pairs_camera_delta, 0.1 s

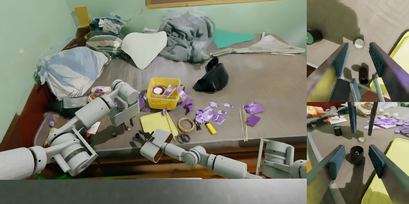R -84 185 803, -75 -15 65, 58 -62 53, 41. L -143 139 839, 1 64 76, 79 -47 39, 34. Base. Camera 765, -2 -65 -76

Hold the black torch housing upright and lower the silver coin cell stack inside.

R: position x=+0 y=+4 z=+8 rotation rx=+0.2 ry=+0.0 rz=+0.0 grip=-1 | L: position x=+0 y=+4 z=+7 rotation rx=+0.1 ry=-6.2 rz=-7.3 grip=-1 | base forward=+0 left=+0 turn_left=+0.0
